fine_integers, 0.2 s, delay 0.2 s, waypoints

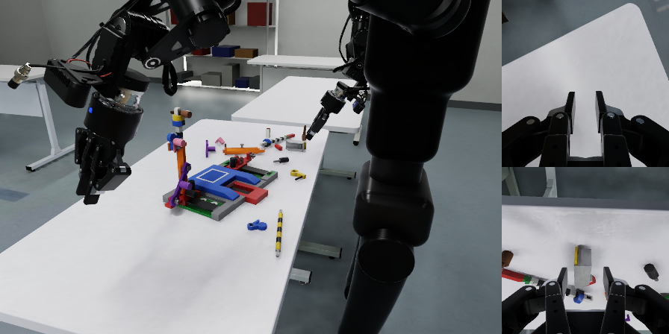R 286 -297 64, 49 7 -87, -14 99 0, 46. L 465 524 198, 38 19 -91, 88 -39 28, 23. Camera 28 912 470, 34 -85 -40, -93 -37 0
28626,-29679,6441,-1808,26168,508,4551,46475,52438,19757,24896,16983,6620,2339

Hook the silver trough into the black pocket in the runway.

29104,-29715,5624,-1793,26188,519,4693,46428,52457,19732,24745,17125,6582,2294
